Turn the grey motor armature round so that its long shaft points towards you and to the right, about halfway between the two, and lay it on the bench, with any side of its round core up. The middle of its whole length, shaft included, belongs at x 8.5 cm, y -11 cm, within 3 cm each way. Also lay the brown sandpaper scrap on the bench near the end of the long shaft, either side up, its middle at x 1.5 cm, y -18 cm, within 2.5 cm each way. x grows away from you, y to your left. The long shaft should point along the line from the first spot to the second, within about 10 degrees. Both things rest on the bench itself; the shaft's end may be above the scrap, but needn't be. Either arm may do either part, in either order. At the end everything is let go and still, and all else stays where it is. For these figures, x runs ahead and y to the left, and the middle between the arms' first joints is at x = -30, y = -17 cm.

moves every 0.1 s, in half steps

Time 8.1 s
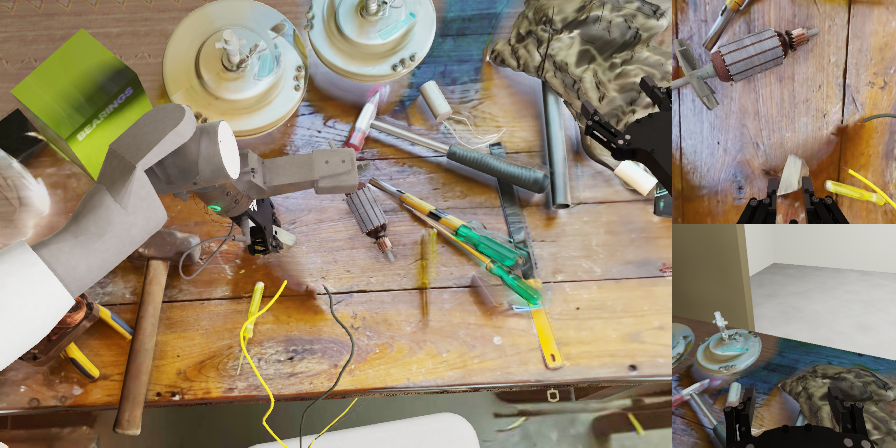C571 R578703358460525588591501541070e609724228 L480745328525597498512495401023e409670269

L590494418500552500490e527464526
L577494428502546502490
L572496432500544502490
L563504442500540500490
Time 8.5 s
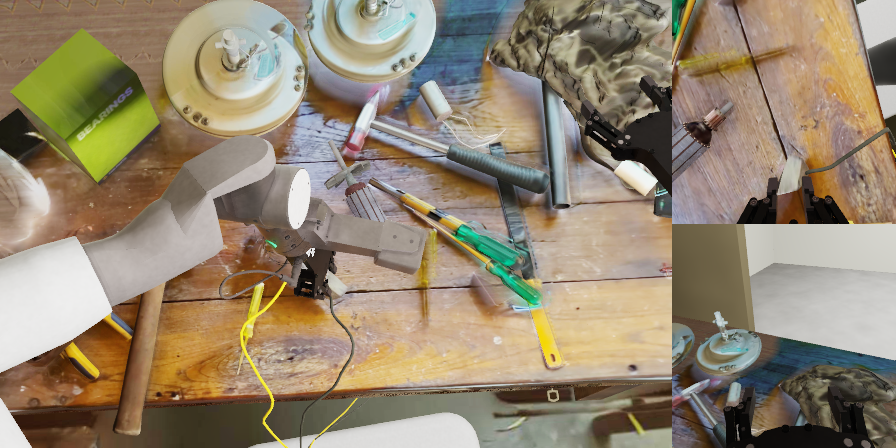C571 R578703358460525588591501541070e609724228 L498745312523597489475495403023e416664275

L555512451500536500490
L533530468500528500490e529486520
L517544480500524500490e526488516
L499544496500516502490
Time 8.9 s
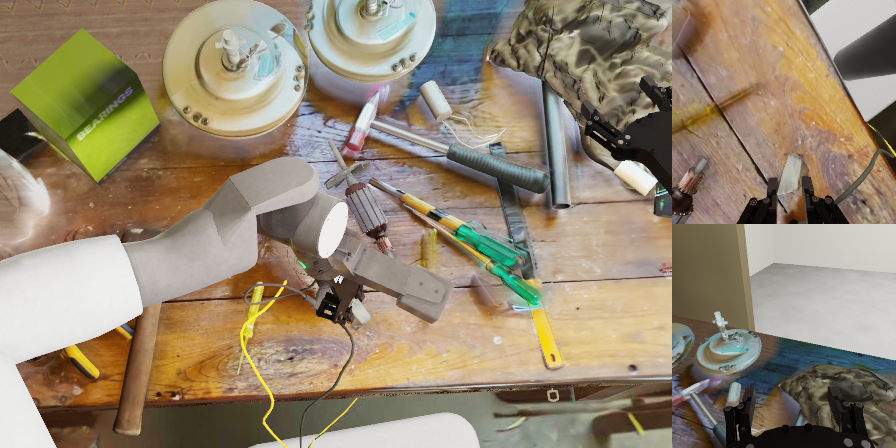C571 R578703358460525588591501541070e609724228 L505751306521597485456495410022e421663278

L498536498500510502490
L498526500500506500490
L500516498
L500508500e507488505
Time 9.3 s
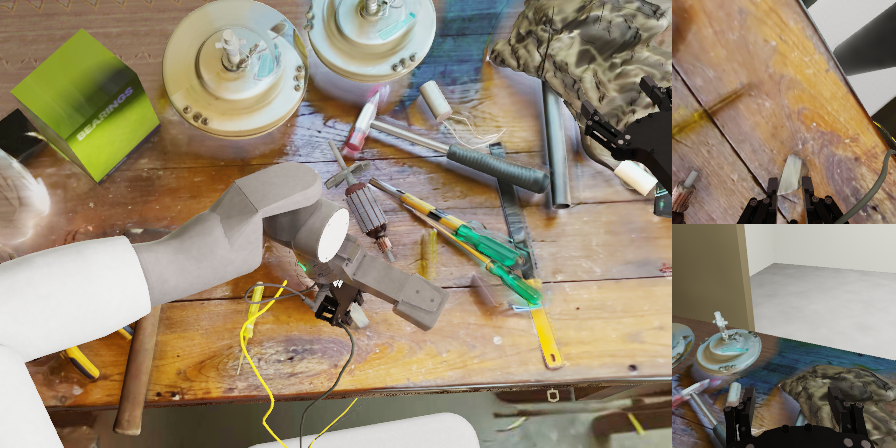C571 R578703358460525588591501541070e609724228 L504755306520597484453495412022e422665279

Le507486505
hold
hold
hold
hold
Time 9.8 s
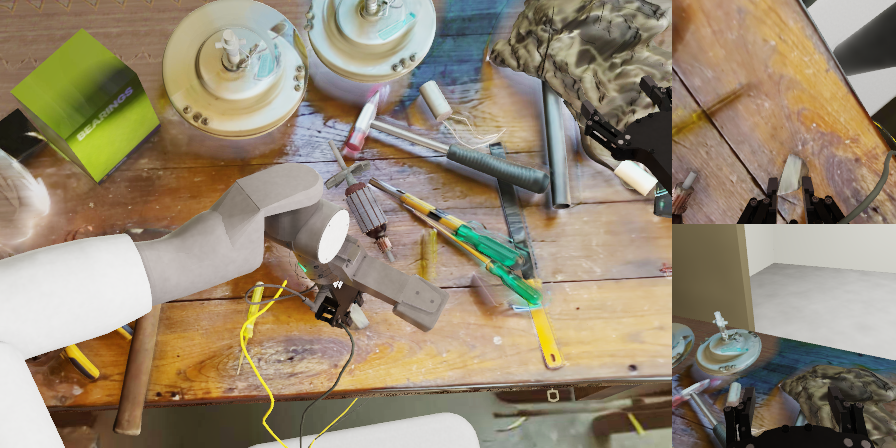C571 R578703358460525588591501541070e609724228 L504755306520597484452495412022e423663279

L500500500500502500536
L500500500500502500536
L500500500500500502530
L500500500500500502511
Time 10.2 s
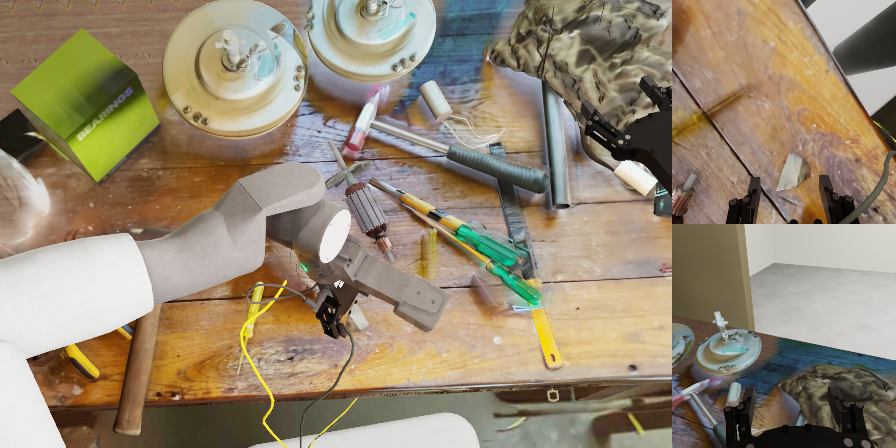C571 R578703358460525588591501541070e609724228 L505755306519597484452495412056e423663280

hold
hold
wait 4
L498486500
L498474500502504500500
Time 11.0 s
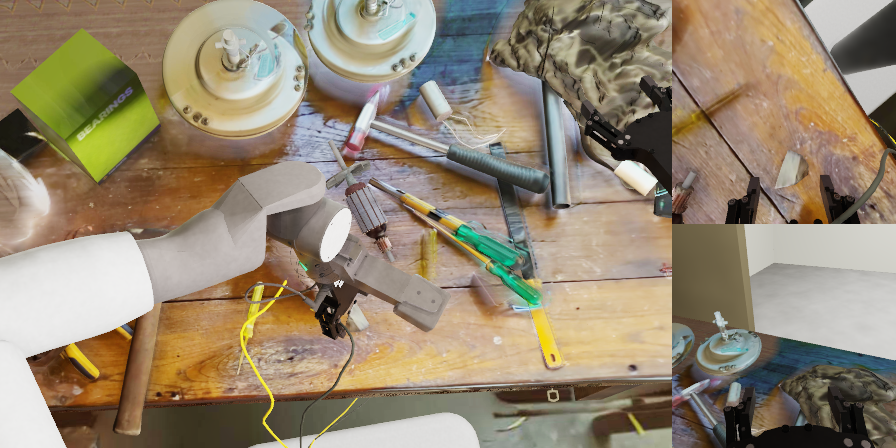C571 R578703358460525588591501541070e609724228 L504755305519597483452494413057e423662280

L500442502506508503500
L500414502506510503500
L507404537515522506500
L508408570523534509500e547408509
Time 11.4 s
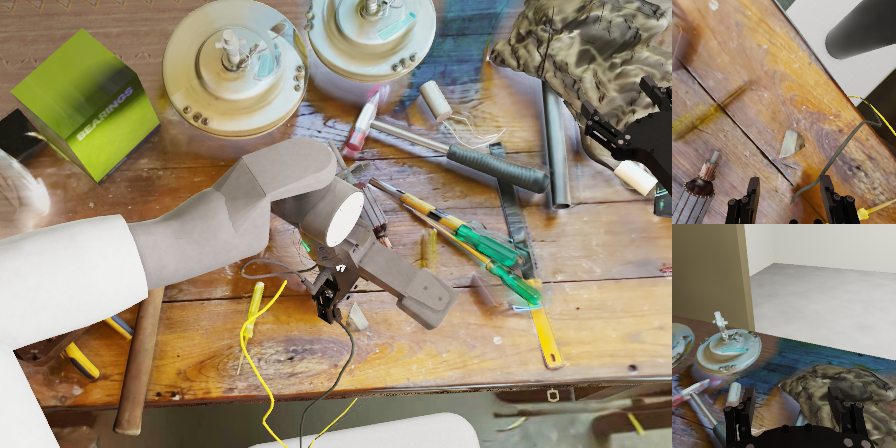C571 R578703358460525588591501541070e609724228 L504739309513598488441498420057e426652280

L516444603527542510500e568424516
L511482625531542510500
L510504613527536508500
L514506597523532505500
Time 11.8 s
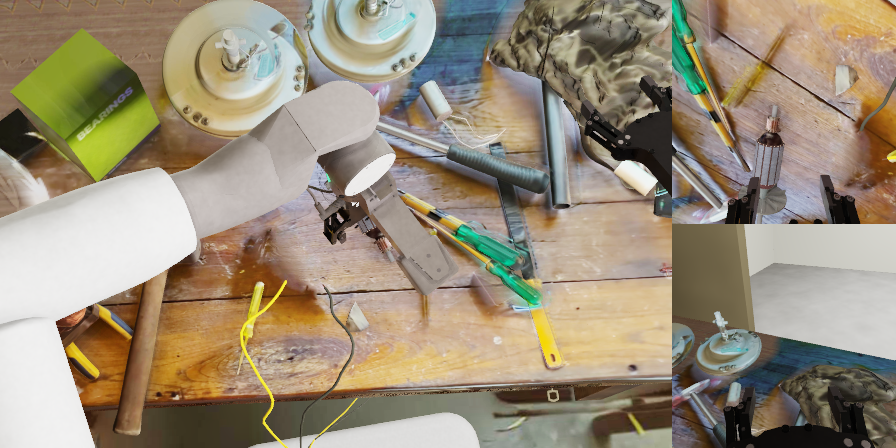C571 R578703358460525588591501541070e609724228 L507734332506600505420508441057e437644283

L511518562518526503500e533496509
L505528533514522500500e518496503
L496524514510516503500
L498518502506510501500
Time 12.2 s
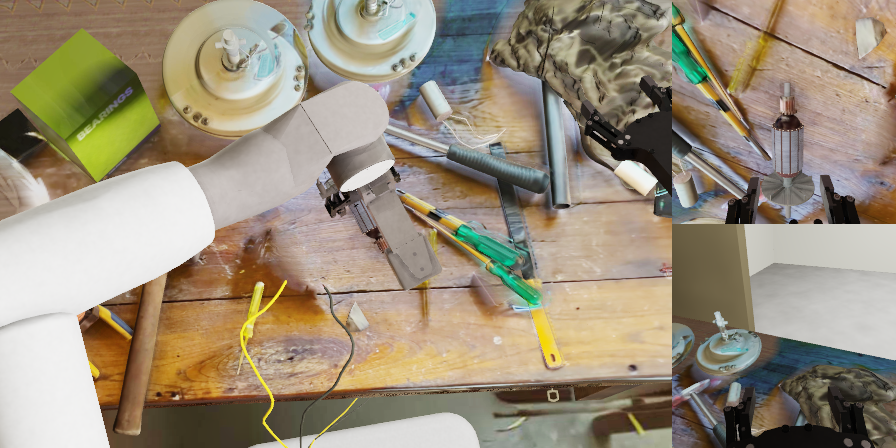C571 R578703358460525588591501541070e609724228 L508738339506599514413512453057e441643284

L505508497504506501500
L501504496
hold
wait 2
L502514500499500504500
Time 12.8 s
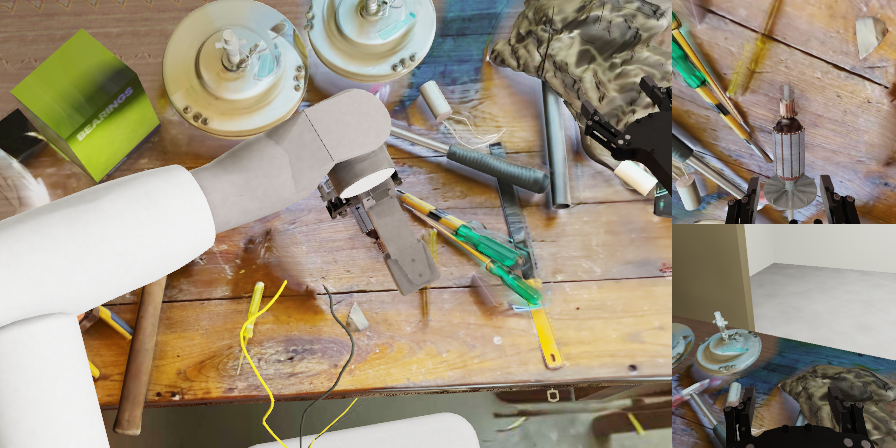C571 R578703358460525588591501541070e609724228 L508739339506599515411512455057e441643284

L504526501501498506500
L504540501501498508500
L504542501499500508500
L504540503499500508500
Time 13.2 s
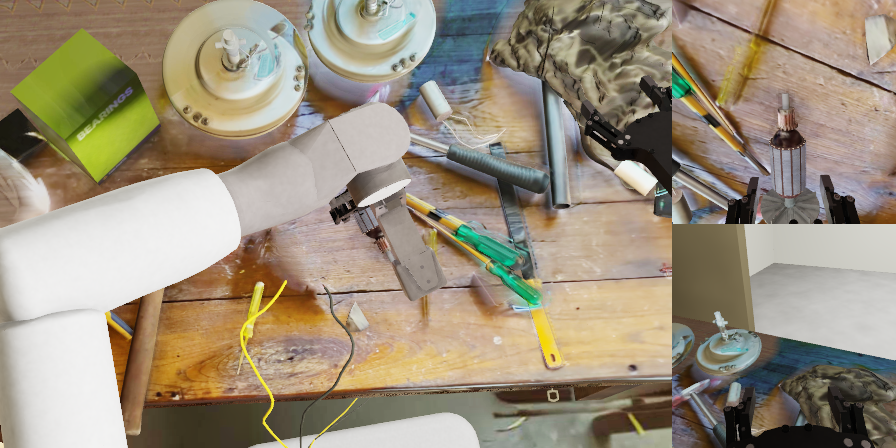C571 R578703358460525588591501541070e609724228 L509745339500599516411508455057e446646286

L502532502499498506500
L502526500499498504500
L502516500
L502514500
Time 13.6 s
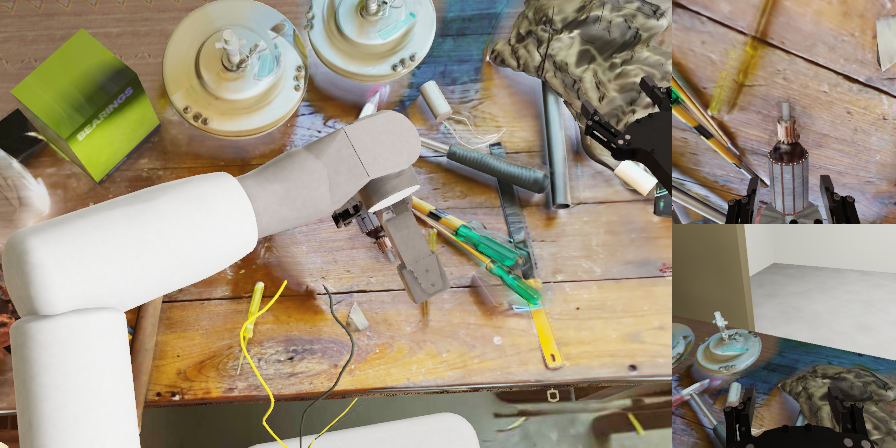C571 R578703358460525588591501541070e609724228 L509750339497599515411504454057e449649287

L500514502e497522504
L500518502e495524503
L504516501
L502514502
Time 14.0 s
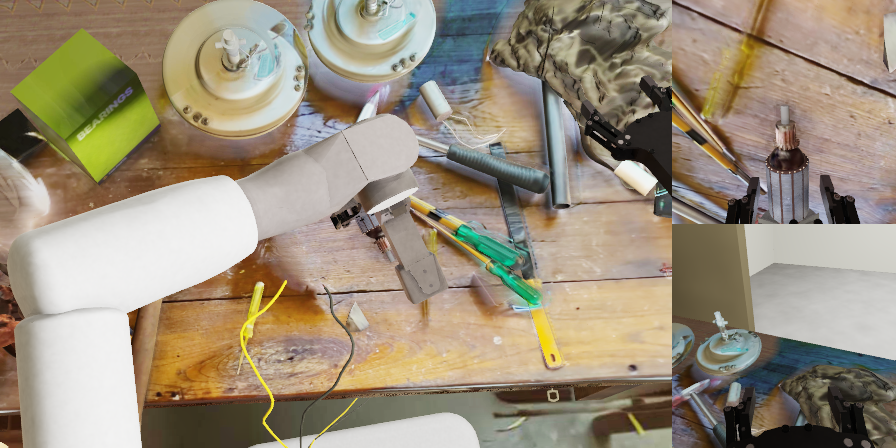C571 R578703358460525588591501541070e609724228 L509753340497599516411504454057e449652287

L502508500
L502506498
L502502500
hold
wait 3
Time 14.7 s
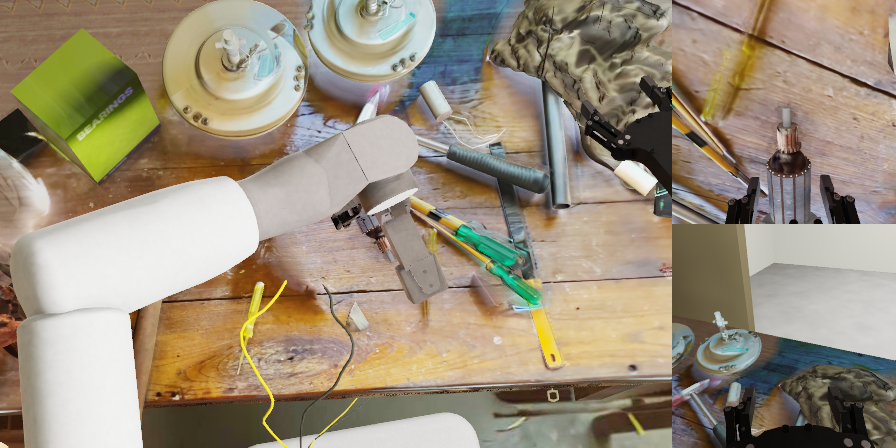C571 R578703358460525588591501541070e609724228 L509754340497599515411504454057e449653287

L500502500500500500460
L500500500500500500460
L500500500500500502460
L500500500500500502462
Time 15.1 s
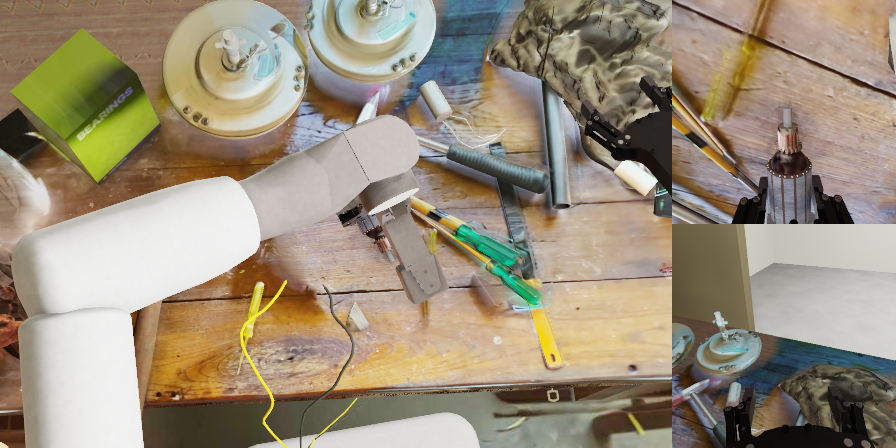C571 R578703358460525588591501541070e609724228 L509754340496599515411504454039e449653287

L500500500500500500462
L500500500500500500462
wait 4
L500486500500504500490
L500472500500506500490
L498438502502518500490
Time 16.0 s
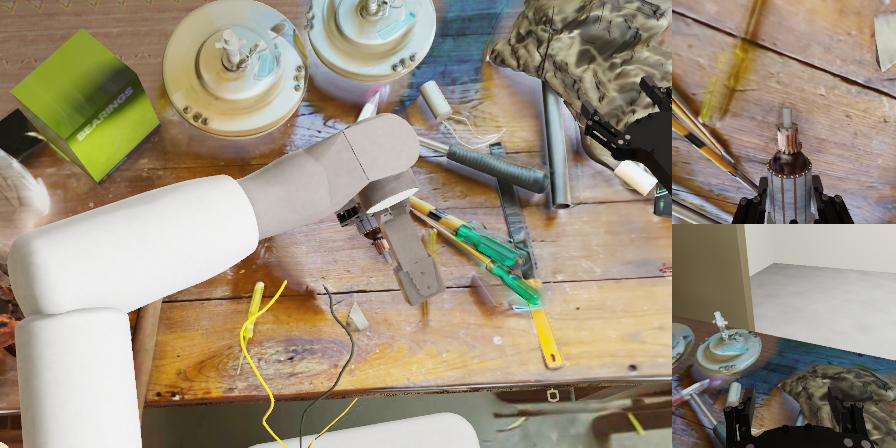C571 R578703358460525588591501541070e609724228 L509751339496599515409503458039e448651287

L500410502502530500490
L492430501502546500490
L484464496502556500490
L476490486502558500490
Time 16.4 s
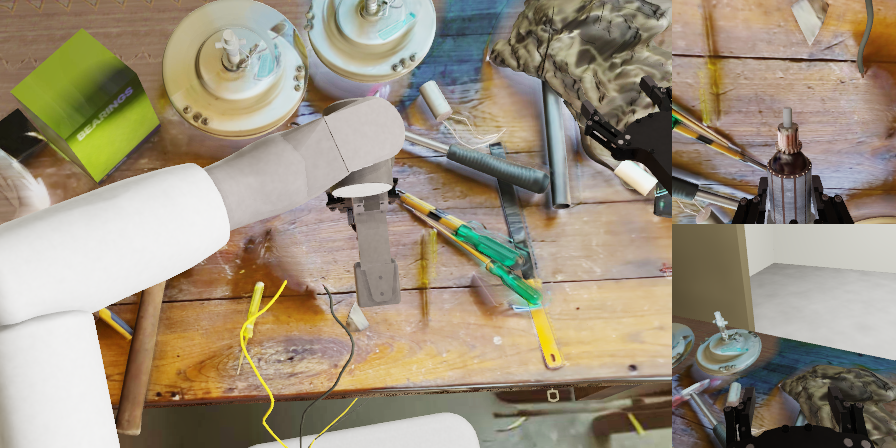C571 R578703358460525588591501541070e609724228 L507741338500599515401502487039e444644285

L476496486502558500490e457504490
L474496486500558502490e459512492
L482496483498558500490
L482496483500558500490
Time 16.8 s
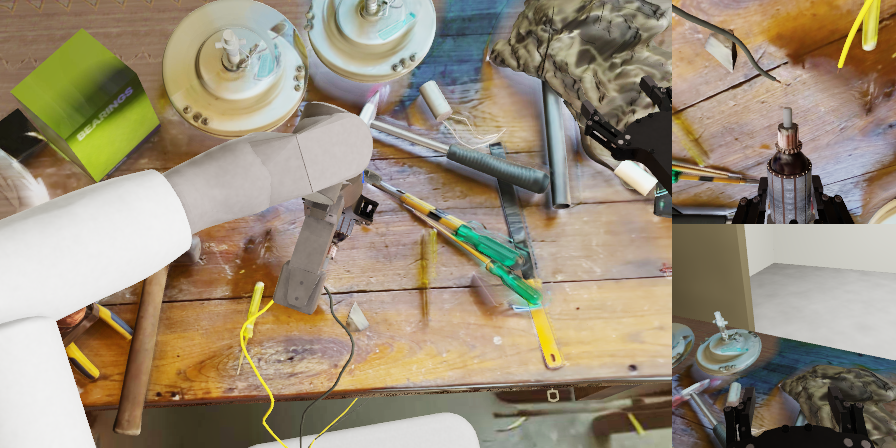C571 R578703358460525588591501541070e609724228 L500742335505599514407500537039e435646283

L480498483500558500490
L482498481500558498490
L484498482500558498490
L485496480498558498490e473508488
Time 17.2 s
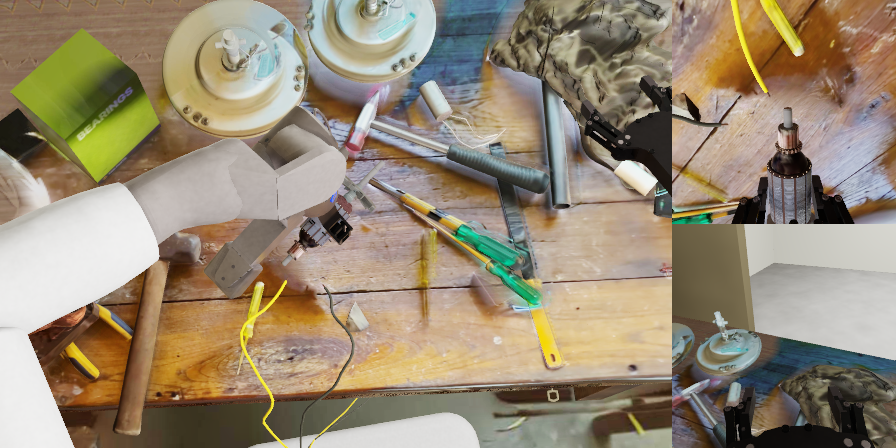C571 R578703358460525588591501541070e609724228 L496743331510599511432498573039e428651281

L485496480498560498490e488470488
L475496480502566500490
L466496481504568503490
L465496479502566502490e506438485
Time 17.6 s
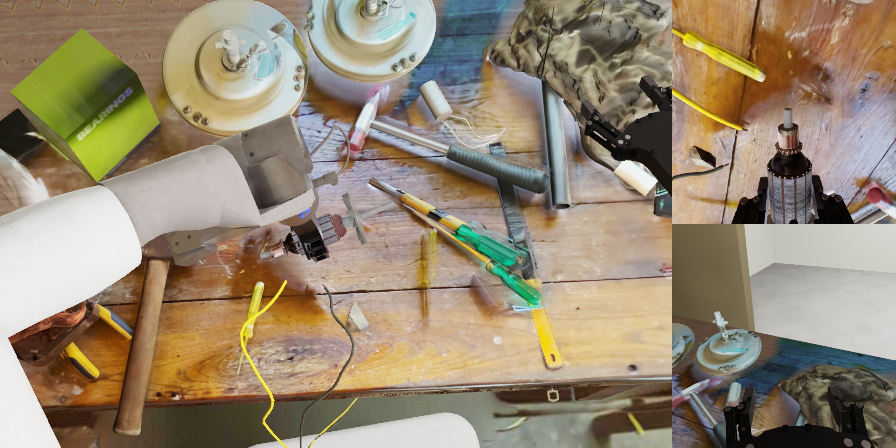C571 R578703358460525588591501541070e609724228 L492743327515599506471499596039e427644279

L468496485502562502490e506450487
L471496490504558503490
L476498486504556501490
L480498487502552498490
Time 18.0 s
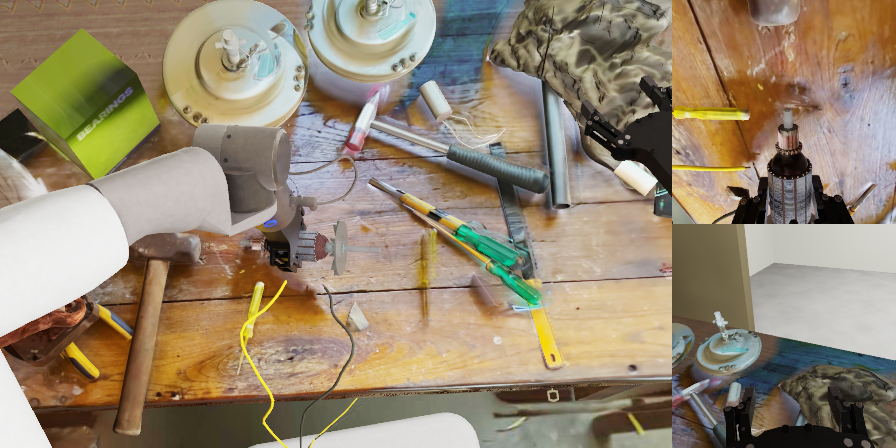C571 R578703358460525588591501541070e609724228 L486744323516599501515497599039e427638277

L479496489502546498490
L483500494502540500490
L487504494502536500490
L492520497502530498490
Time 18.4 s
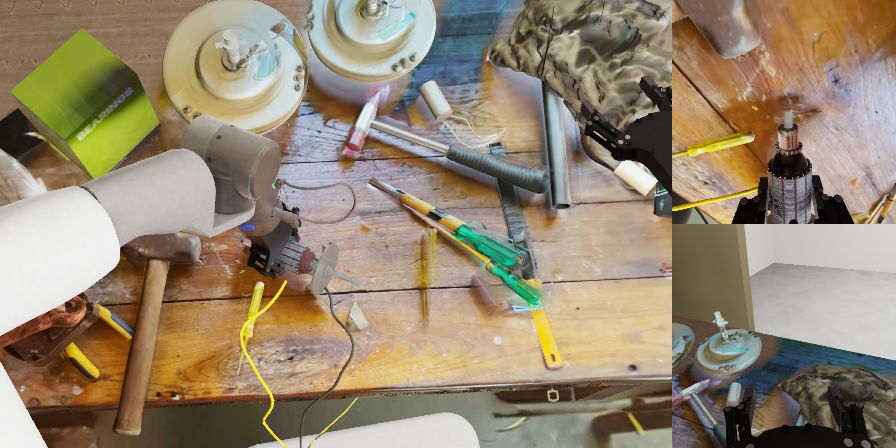C571 R578703358460525588591501541070e609724228 L483745322516599497541496591039e427637276

L496536499502524498490
L500540498500518498490
L502534498500512500490e520506513
L502522502500508500490e521498509
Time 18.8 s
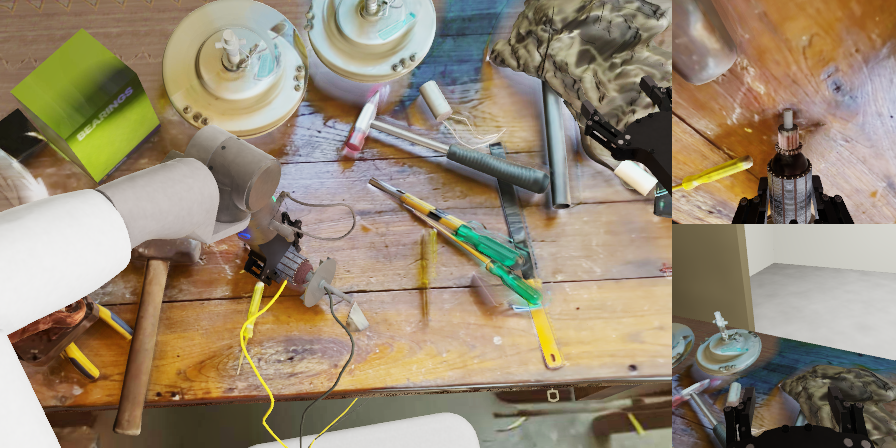C571 R578703358460525588591501541070e609724228 L482753321516599495554496584039e429640279

L501512504
L503502507
hold
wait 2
L502498500502500498526
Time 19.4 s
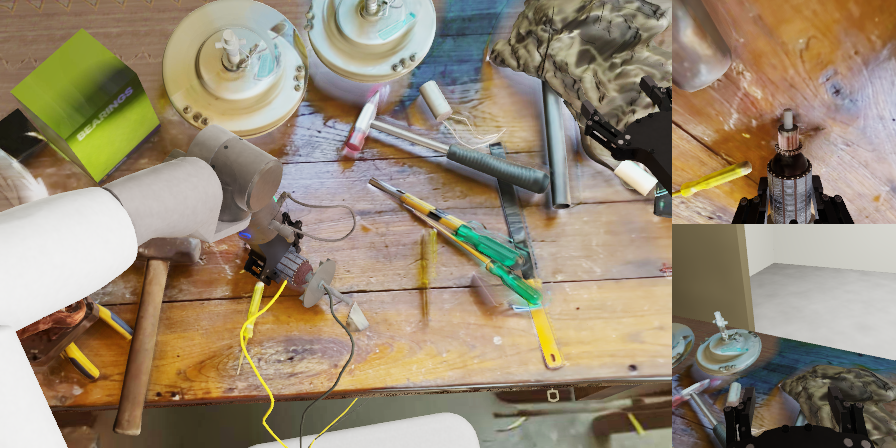C571 R578703358460525588591501541070e609724228 L482754321515599495555496584039e430640279

L502498500502500498526
L500500500500500500522
L498500502500500500506
hold
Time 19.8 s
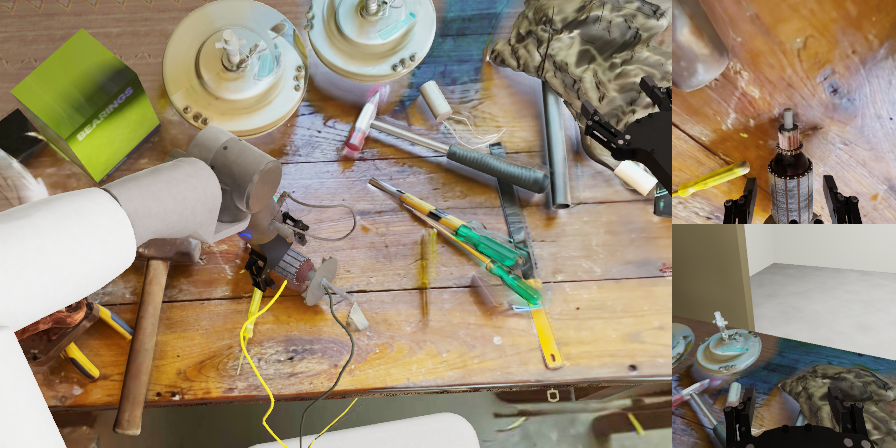C571 R578703358460525588591501541070e609724228 L482754322516599496554495584062e430639279

hold
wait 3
L500490500
L498480502
L495454503
